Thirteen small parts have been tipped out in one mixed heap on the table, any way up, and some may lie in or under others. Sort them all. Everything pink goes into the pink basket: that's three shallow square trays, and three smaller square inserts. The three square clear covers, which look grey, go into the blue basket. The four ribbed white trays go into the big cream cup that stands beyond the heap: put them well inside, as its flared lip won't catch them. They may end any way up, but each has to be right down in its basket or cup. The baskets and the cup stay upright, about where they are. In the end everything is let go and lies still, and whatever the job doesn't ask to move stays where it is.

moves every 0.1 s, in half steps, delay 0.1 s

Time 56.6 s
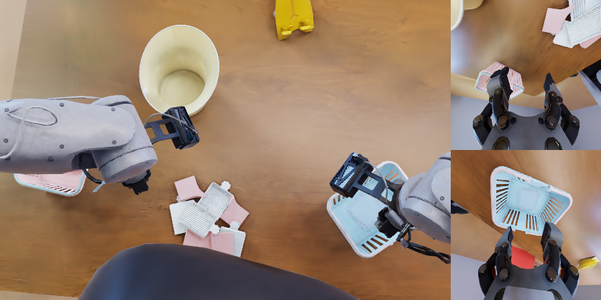C579 R574730267500600500561500579061e615634210 L463732286490600499544504410067e395643281

L567516479499480503500e573512534
L567518479499480503500e576508531
L564516488502480506500
L564520484501480504500
L565522479500480504500
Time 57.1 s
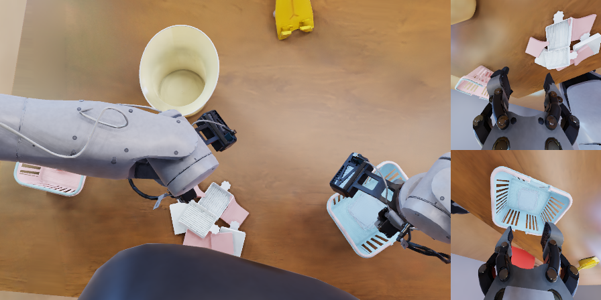C579 R574730267500600500561500579061e615634210 L480737281487599498561506421067e413648288

L539512485499488503500e547504510
L534510489500488500500e540496508
L535512495501486504500
L538512492501488502500
L523508493500492500500
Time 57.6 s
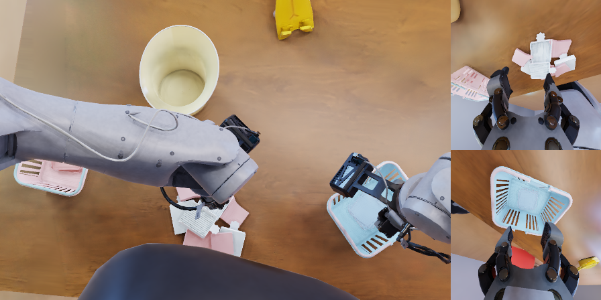C579 R574730267500600500561500579061e615634210 L491741277485599496571508430067e426651289

L519506493498494501500
L521506494501492502500e527496503
L521504494501492502500e527494504
L515504499
L513504499500496500500
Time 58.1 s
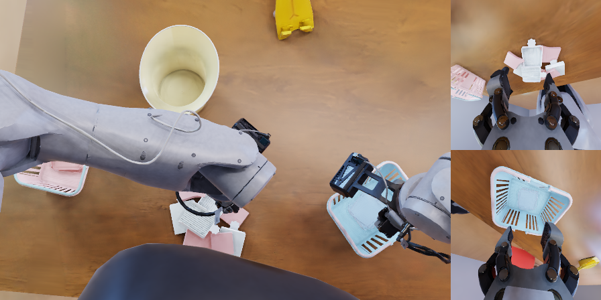C579 R574730267500600500561500579061e615634210 L496742275484599495575508434067e432652289

L512504498500494500500
L513504495501494502500
L513504495e516502498
L509502496e509498501
hold
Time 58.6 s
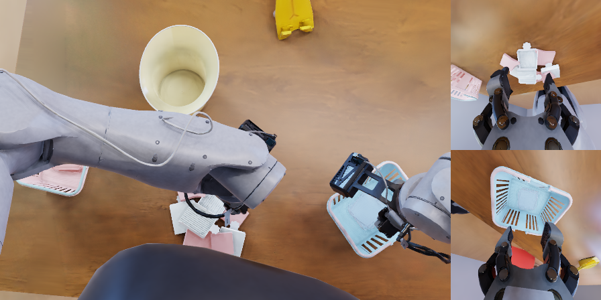C579 R574730267500600500561500579061e615634210 L499744275484598494577509436067e435654288

hold
Le501492504
Le502486506
Le503484507
Le503484507
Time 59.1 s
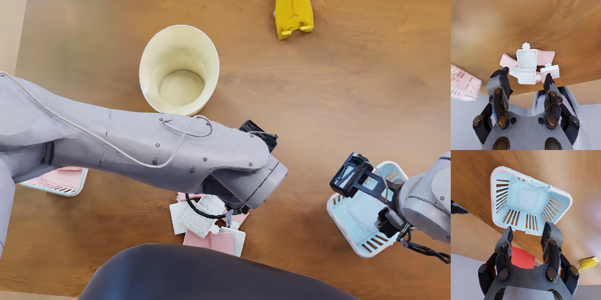C579 R574730267500600500561500579061e615634210 L499744275484598494577509437067e435655288

Le503484507
Le503484507
Le505484507
Le505484507
Le505484507
L485502506495510493482e466508496
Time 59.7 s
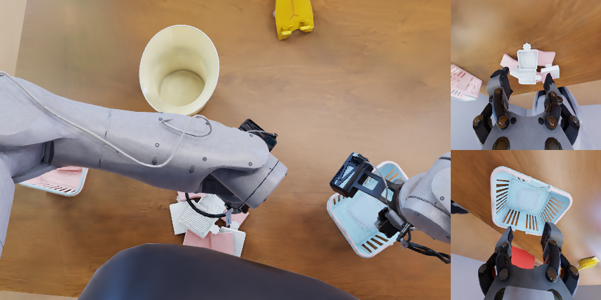C579 R574730267500600500561500579061e615634210 L499743275484598495577509437067e434655288

L470504511490522485482e439502498
L460508513487526483489
L460506513490526485500
L460506513489526483500
L461506515489528483500
